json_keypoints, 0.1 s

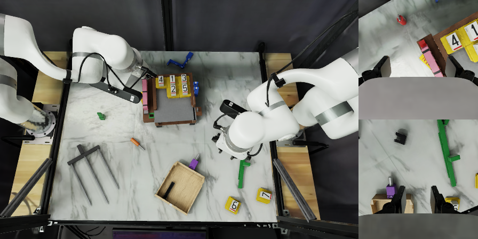R -148 -230 175, 0 0 -100, -49 -87 0, 37. L 156 99 201, 33 2 -94, -39 -91 -15, 88. Camera -317 -66 991, 33 1 -94, 1 -100 0
{"right": {"points": [-147.7, -230.2, 295.4, -134.0, -205.5, 175.4, -161.9, -255.2, 175.5]}, "left": {"points": [116.5, 96.8, 314.5, 135.3, 49.9, 193.1, 177.3, 147.6, 209.5]}}

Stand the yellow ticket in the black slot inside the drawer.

{"right": {"points": [-147.6, -230.2, 295.6, -133.8, -205.1, 175.5, -162.1, -255.5, 175.6]}, "left": {"points": [122.7, 104.2, 306.9, 147.6, 61.6, 184.8, 206.5, 147.9, 215.2]}}
